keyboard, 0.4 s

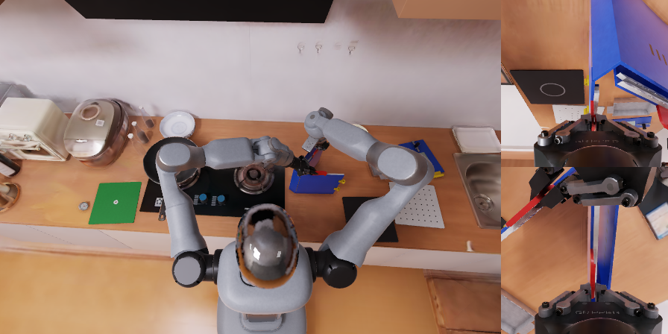R 294 1044 685, 21 94 26, -77 0 63, 6. L 270 1048 559, 77 64 -2, 3 0 100, 6. Camera 1257, -2 87 49, 100 2 0

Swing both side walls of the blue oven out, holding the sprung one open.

R> x6 L> a4 s18 e16 x6
